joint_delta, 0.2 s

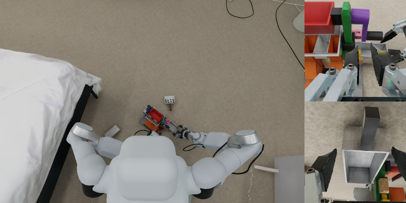R joints -8 36 -93 87 -124 -9 -10, 333 -201 38, 39 46 -80, -79 61 -4, 74. L joints 14 -59 93 -107 -51 -14 -58, 301 -73 190, 68 -56 -48, -63 -77 0, 18. Camera 43 -14 1495, 34 0 -94, 1 -100 0

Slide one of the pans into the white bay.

R494509502489503497500501 L500500500500500500500501
